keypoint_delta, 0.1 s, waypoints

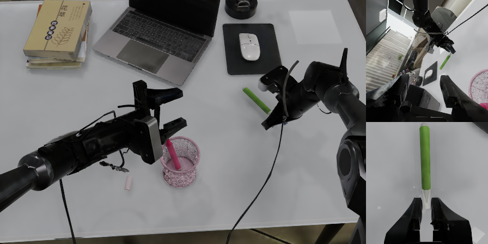R 246 739 464, -16 97 19, 80 2 59, 13. L -4 574 380, 84 15 52, 12 88 -46, 49. Camera 773, 1 85 52, 100 -1 0

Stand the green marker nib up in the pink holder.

R451421475447472522429484498 L502499542507489495525475457
